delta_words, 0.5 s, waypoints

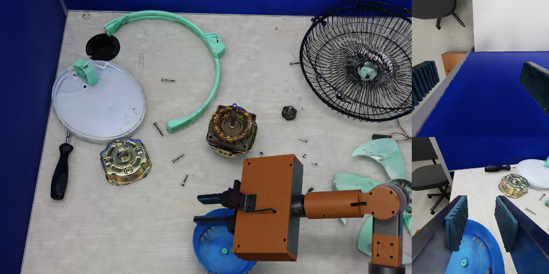R -1 824 253, -86 50 11, 15 3 99, 28. L -436 512 209, -1 100 0, 5 0 100, 88. Camera 955, 0 90 43, 100 0 0

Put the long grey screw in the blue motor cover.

R left 72 down 61 away 89 tipaway 4 ccw 20 tipright 21 open 1 L right 0 tipaway 0
